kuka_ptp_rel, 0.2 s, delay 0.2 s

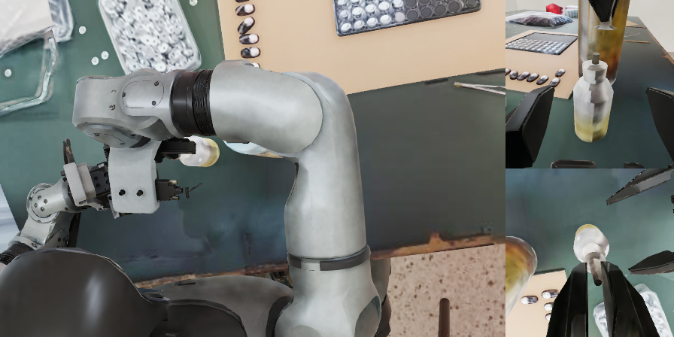R joints -115 -28 82 4 22 -3 81, 205 54 141, -19 8 -98, 19 98 5, 8. L joints -24 74 -61 5 -66 -48 -55, 195 96 86, 18 -98 -4, -98 -18 1, 71. Camera 131 -218 767, 5 26 -96, -14 -95 -27

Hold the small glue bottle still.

R: PTP_REL {A1 -0.53, A2 0.55, A3 0.67, A4 1.04, A5 0.45, A6 -0.89, A7 -0.01}
R: GRIP(0.0)
L: GRIP(70.2)
